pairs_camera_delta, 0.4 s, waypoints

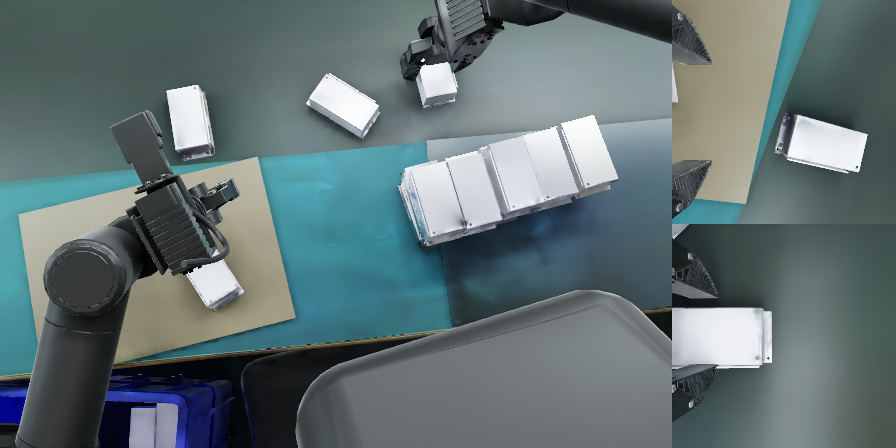R 158 -249 906, -3 6 100, 98 -21 4, 61. L -204 -30 826, -15 -13 98, 89 -44 7, 85. Camera 867, 0 -19 -98

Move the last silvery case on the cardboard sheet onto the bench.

R: position x=+1 y=-8 z=-52 rotation rx=+7.1 ry=-2.1 rz=-0.6 grip=+1 | L: position x=+9 y=+45 z=-7 rotation rx=-0.4 ry=-0.9 rz=-3.1 grip=+1
